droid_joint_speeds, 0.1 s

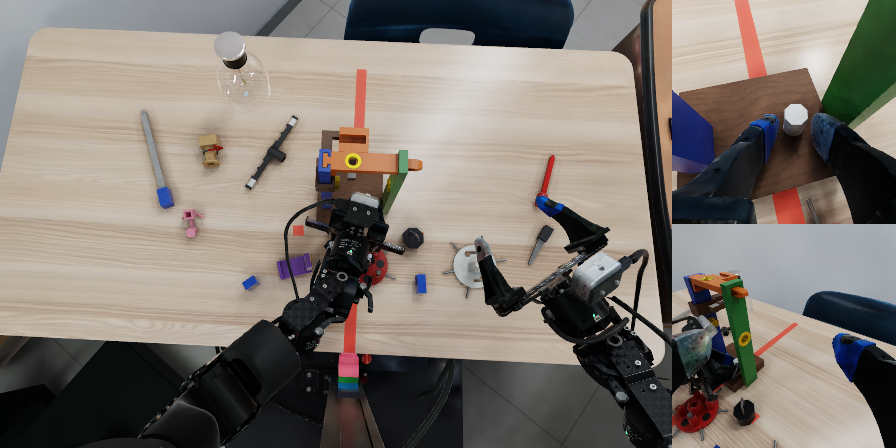R joints -24 59 -16 90 38 20 42, 276 -198 230, 81 59 0, 59 -81 -2, 92. L joints -14 1 49 47 -25 24 -6, 346 -24 37, 84 -22 -49, -25 -97 0, 26. Camera 143 19 762, 22 1 -98, 6 -100 0

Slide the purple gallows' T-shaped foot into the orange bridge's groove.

[0.00, 0.00, 0.00, 0.00, 0.00, 0.00, 0.00, 0.00, 0.00, 0.00, 0.00, 0.00, 0.00, 0.00, 0.00, 0.68]
